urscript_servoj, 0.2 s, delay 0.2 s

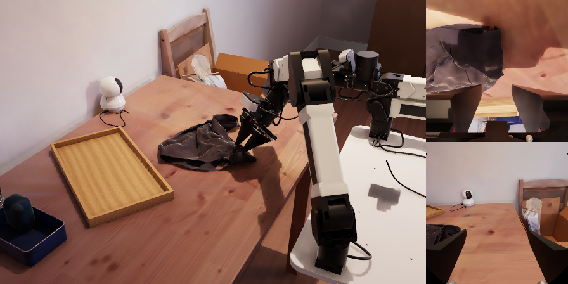R joints 0 3 0 0 1 2, 245 -304 164, 100 -2 -6, -2 -100 -4, 88. L joints -55 134 110 -77 -39 -108, 325 25 57, 41 48 -77, -75 66 1, 40. Camera -82 1022 717, 38 -77 -52, -89 -45 1
servoj([-0.0010, 0.0447, 0.0052, 0.0057, 0.0190, 0.0354]) # right
rq_move(0) # right
servoj([-0.9615, 2.3301, 1.9135, -1.3395, -0.6850, -1.8851]) # left
rq_move(138) # left

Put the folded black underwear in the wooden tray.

servoj([-0.8477, 2.0894, 1.6268, -0.8635, -0.7124, -1.2260]) # left
rq_move(111) # left
